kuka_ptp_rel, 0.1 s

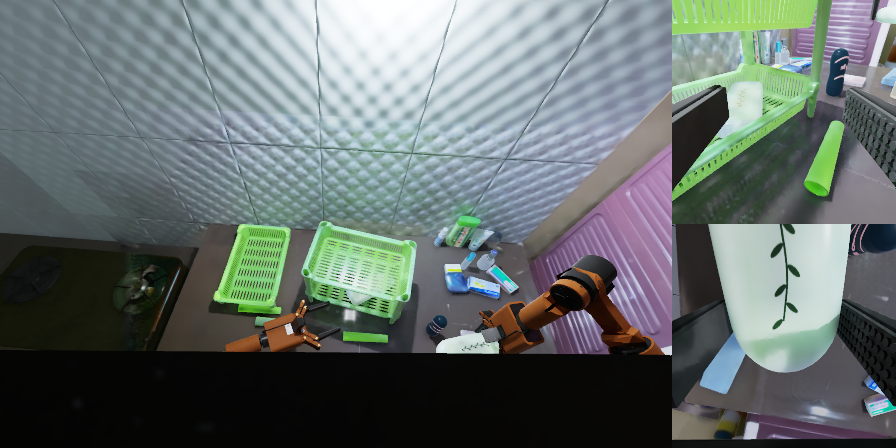R joints 111 -50 -115 -111 48 109 -64, 239 -379 169, -1 0 -100, 99 14 -1, 66. L joints -78 -80 139 -66 32 -34 -22, 329 4 120, 38 -91 -15, -92 -39 0, 71. Torso joints 197. Base. Camera 57 0 944, 59 0 -81, 1 -100 0

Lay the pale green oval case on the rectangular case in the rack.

R: PTP_REL {A1 1.40, A2 -2.13, A3 -1.27, A4 -0.20, A5 -1.07, A6 1.82, A7 0.67}
R: GRIP(58.8)
L: PTP_REL {A1 1.55, A2 1.53, A3 -0.05, A4 -2.06, A5 0.14, A6 -0.14, A7 0.00}
L: GRIP(72.6)
